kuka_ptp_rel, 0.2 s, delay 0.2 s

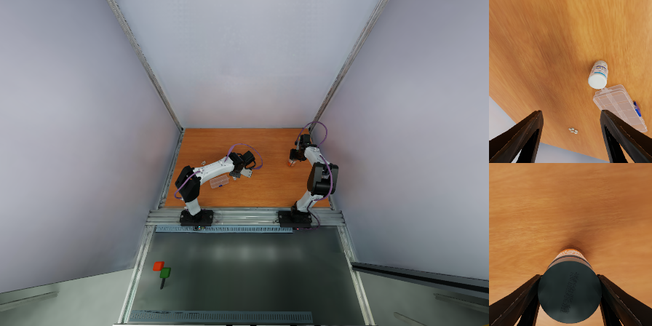R joints -7 99 70 -38 -1 1, 395 -351 100, 38 -2 -92, -14 -99 -4, 50. L joints -51 101 81 -60 -20 56, 272 60 135, 37 10 -92, -90 29 -33, 55. Camera -162 6 967, 50 0 -86, 0 -100 0

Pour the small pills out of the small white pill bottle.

R: PTP_REL {A1 -0.03, A2 -0.03, A3 -0.02, A4 -0.10, A5 -0.08, A6 0.01}
R: GRIP(7.8)
L: PTP_REL {A1 -0.36, A2 0.81, A3 0.34, A4 -0.41, A5 -0.51, A6 0.22}
L: GRIP(54.3)
